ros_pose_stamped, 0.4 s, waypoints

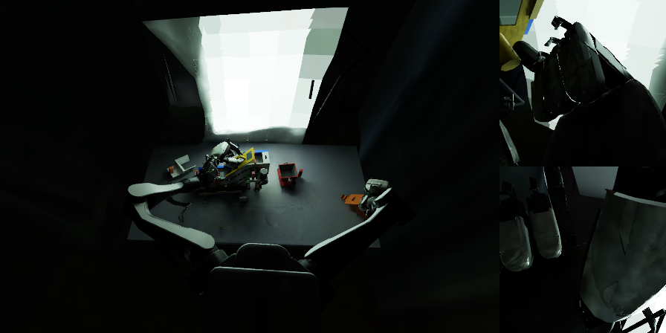R 383 -503 102, 7 10 -99, -82 57 -1, 88, tips 26 128 75, 26 14 83, 27 73 8, 43 70 -3, 56 69 -17. L 486 117 217, 23 -95 -21, 97 22 3, 17, tips 27 -90 78, 28 -46 80, 22 -72 16, 38 -71 6, 54 -70 -5. Camera -198 31 1221, 54 4 -84, 9 -100 2
right_pose: {position: {x: 0.3830, y: -0.5029, z: 0.1022}, orientation: {x: -0.463, y: 0.884, z: 0.025, w: 0.055}}
right_gripper: {position: 0.0877}
right_thumb: {thumb_x: 0.0256, thumb_y: 0.1276, thumb_z: 0.0750}
right_index: {index_x: 0.0263, index_y: 0.0144, index_z: 0.0828}
right_middle: {middle_x: 0.0267, middle_y: 0.0733, middle_z: 0.0080}
right_ring: {ring_x: 0.0429, ring_y: 0.0704, ring_z: -0.0033}
right_little: {little_x: 0.0561, little_y: 0.0692, little_z: -0.0173}
left_pose: {position: {x: 0.4861, y: 0.1166, z: 0.2169}, orientation: {x: 0.492, y: 0.601, z: -0.382, w: 0.501}}
left_gripper: {position: 0.0166}
left_thumb: {thumb_x: 0.0273, thumb_y: -0.0899, thumb_z: 0.0779}
left_index: {index_x: 0.0279, index_y: -0.0465, index_z: 0.0798}
left_middle: {middle_x: 0.0216, middle_y: -0.0721, middle_z: 0.0165}
left_ring: {ring_x: 0.0376, ring_y: -0.0714, ring_z: 0.0061}
left_little: {little_x: 0.0543, little_y: -0.0697, little_z: -0.0052}

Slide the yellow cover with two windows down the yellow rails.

right_pose: {position: {x: 0.3829, y: -0.5028, z: 0.1023}, orientation: {x: -0.463, y: 0.884, z: 0.025, w: 0.055}}
right_gripper: {position: 0.0923}
right_thumb: {thumb_x: 0.0257, thumb_y: 0.1269, thumb_z: 0.0751}
right_index: {index_x: 0.0264, index_y: 0.0146, index_z: 0.0828}
left_pose: {position: {x: 0.4816, y: 0.1373, z: 0.1930}, orientation: {x: 0.496, y: 0.605, z: -0.379, w: 0.494}}
left_gripper: {position: 0.0000}
left_thumb: {thumb_x: 0.0274, thumb_y: -0.0901, thumb_z: 0.0779}
left_index: {index_x: 0.0279, index_y: -0.0466, index_z: 0.0798}
left_middle: {middle_x: 0.0216, middle_y: -0.0721, middle_z: 0.0164}
left_ring: {ring_x: 0.0375, ring_y: -0.0714, ring_z: 0.0060}
